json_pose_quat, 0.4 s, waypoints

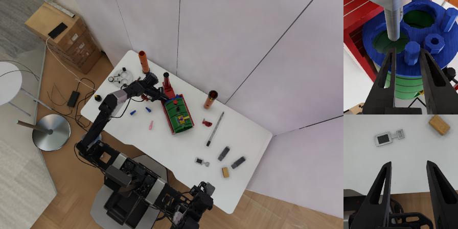R 181 -343 269, 68 -5 -73, -7 -100 0, 37. L 505 99 127, 26 -71 -66, 56 -45 70, 26. Camera 165 -159 1323, 22 14 -97, 53 -85 0
{"right": {"position": [0.181, -0.343, 0.269], "rotation": [0.013, 0.930, -0.034, 0.367], "gripper": 0.037}, "left": {"position": [0.505, 0.099, 0.127], "rotation": [0.415, 0.850, 0.324, -0.007], "gripper": 0.026}}

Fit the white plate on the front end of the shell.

{"right": {"rotation": [0.013, 0.929, -0.034, 0.368]}, "left": {"position": [0.492, 0.186, 0.141], "rotation": [0.430, 0.886, 0.152, 0.080], "gripper": 0.027}}
